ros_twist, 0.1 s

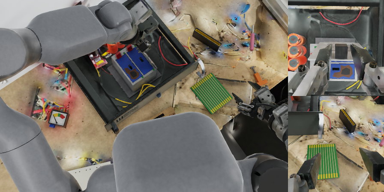R 296 -338 168, 77 23 -60, 41 -90 17, 64. L 486 -54 223, 16 -33 -93, -90 -43 0, 29. Camera 4 45 1293, 28 -5 -96, -19 -98 0

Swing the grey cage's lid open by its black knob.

right_twist: {linear: {x: 0.010, y: -0.040, z: -0.027}, angular: {x: -0.53, y: -0.19, z: 0.46}}
right_gripper: {position: 0.062}
left_twist: {linear: {x: -0.050, y: 0.119, z: 0.004}, angular: {x: -0.40, y: -0.18, z: -0.02}}
left_gripper: {position: 0.030}
